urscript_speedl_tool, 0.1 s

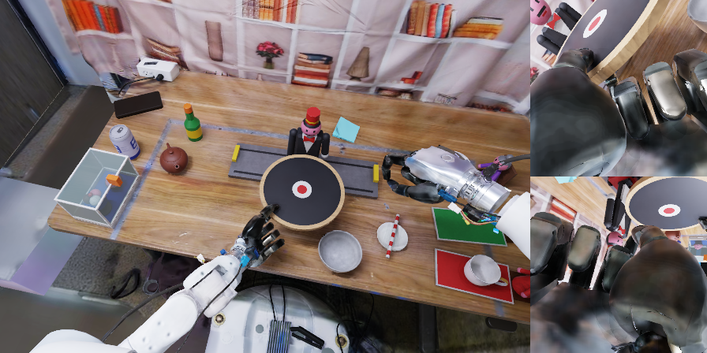R 257 594 377, -67 73 15, 16 34 -93, 0, tips 48 -165 228, 47 -170 230, 36 -145 142, 59 -145 137, 72 -151 118. L 29 743 393, 68 -26 68, 21 97 15, 12, tips -39 163 220, -40 184 219, -21 160 127, 2 159 126, 18 171 111. Camera 884, 0 84 55, 100 0 0

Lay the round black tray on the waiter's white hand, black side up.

speedl(in_tool([0.000, 0.000, 0.000, 0.00, 0.00, 0.00]), a=5) # right
rq_move(255) # right
set_thumb([0.000, 0.000, 0.000]) # right
set_index([0.000, 0.000, 0.000]) # right
set_middle([0.000, 0.000, 0.000]) # right
set_ring([0.000, 0.000, 0.000]) # right
set_little([0.000, 0.000, 0.000]) # right
speedl(in_tool([0.004, 0.021, -0.017, -0.20, -0.07, -0.25]), a=5) # left
rq_move(255) # left
set_thumb([0.000, 0.000, 0.000]) # left
set_index([0.000, 0.000, 0.000]) # left
set_middle([0.000, 0.000, 0.000]) # left
set_ring([0.000, 0.000, 0.000]) # left
set_little([0.000, 0.000, 0.000]) # left
